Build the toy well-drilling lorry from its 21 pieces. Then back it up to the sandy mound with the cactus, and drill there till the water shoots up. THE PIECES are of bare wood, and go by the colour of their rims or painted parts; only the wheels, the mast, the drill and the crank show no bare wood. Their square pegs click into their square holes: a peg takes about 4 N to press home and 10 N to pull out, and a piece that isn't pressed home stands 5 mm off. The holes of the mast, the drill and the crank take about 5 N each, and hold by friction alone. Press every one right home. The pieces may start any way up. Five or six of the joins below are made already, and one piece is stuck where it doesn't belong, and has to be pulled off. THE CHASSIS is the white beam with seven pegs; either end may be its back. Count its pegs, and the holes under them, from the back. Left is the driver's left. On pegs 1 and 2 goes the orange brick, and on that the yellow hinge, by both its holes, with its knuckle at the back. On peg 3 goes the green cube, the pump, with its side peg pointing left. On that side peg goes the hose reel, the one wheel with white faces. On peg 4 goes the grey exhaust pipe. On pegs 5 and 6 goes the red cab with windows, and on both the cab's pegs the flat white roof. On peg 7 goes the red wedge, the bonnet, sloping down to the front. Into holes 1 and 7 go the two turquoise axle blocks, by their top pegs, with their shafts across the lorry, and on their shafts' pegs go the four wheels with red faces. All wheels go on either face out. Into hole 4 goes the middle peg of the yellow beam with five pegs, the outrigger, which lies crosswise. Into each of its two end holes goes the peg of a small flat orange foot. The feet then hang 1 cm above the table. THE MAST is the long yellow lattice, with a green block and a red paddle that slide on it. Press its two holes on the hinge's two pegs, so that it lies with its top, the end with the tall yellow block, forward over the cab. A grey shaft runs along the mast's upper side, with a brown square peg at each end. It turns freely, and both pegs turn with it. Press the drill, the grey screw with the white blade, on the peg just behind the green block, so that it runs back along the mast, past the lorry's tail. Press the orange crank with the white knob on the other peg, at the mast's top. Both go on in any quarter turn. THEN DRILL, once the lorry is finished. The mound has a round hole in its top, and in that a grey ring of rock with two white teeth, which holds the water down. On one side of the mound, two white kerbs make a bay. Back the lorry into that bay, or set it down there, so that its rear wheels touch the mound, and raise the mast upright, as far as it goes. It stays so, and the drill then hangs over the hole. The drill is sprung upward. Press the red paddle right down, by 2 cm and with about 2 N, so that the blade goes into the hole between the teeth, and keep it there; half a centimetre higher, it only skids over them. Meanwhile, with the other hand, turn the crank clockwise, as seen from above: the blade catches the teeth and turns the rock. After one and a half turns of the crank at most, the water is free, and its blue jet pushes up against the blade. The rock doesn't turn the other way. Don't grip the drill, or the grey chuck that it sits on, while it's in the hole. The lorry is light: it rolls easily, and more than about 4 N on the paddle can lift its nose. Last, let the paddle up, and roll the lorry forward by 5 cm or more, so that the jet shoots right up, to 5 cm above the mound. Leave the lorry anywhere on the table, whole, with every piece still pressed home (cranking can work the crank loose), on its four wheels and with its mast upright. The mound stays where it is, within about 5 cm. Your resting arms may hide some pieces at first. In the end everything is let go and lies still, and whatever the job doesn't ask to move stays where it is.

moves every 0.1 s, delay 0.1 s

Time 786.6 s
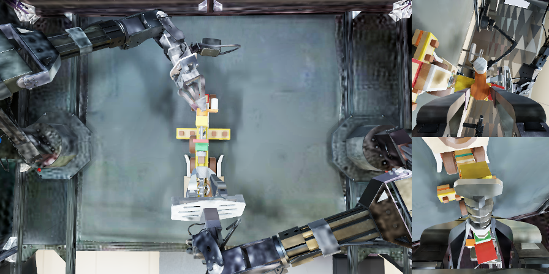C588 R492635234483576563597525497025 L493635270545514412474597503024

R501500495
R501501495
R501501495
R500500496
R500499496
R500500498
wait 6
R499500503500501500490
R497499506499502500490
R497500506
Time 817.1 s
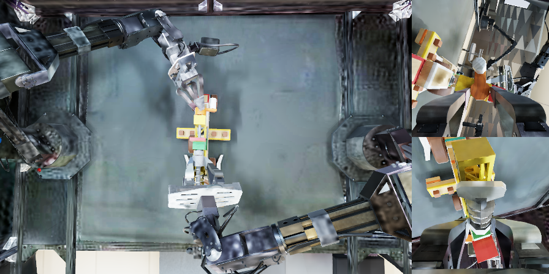C588 R490634241481573565596527498025 L492635270545514412474597502025

R501485554504515502490 L501504465501510501490
R497485554503509502490 L501504466501510501490
R492487552503502502490 L501505466502510501490
R497492553508507502490 L501506465502510502490
R505495554512515502490 L503505466501510501490
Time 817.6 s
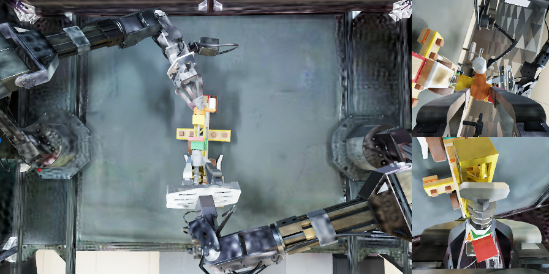C588 R489634242480573565596527499025 L491635270545515412474596503025

R501494553512511502490 L503504466501510501490
R495493552510502501490 L502505465501510501490
R497491551505504501490 L502505465501510501490
R501487552502510501490 L503505465500510501490
R504492533498509500490 L505502475500506500490
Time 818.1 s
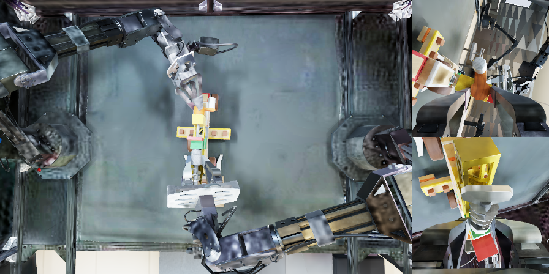C588 R488635242479570569596528501025 L491635271545515412474596503025

R506497516494506499490 L505502486500502500490
R507500503492504499490 L505501493500501500490
R506503492491502499490 L504500499500499499490
R505503493494501499490 L503500499
R504501496496501500490 L502500498
